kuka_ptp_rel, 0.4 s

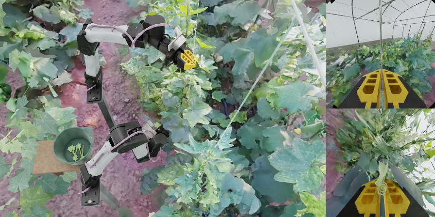R joints 23 132 41 63 -39 -89, 356 0 707, 39 84 -38, 47 18 87, 4. L joints -21 101 114 -14 23 0, 462 9 1225, 71 -70 -2, -70 -71 1, 3. Camera 324 -575 2046, 2 45 -89, 100 -8 -2

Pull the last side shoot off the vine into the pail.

R: PTP_REL {A1 2.28, A2 -4.86, A3 -6.09, A4 -1.87, A5 2.70, A6 -0.08}
R: GRIP(0.0)
L: PTP_REL {A1 0.01, A2 -0.01, A3 -0.11, A4 -0.34, A5 0.02, A6 0.28}
L: GRIP(30.4)
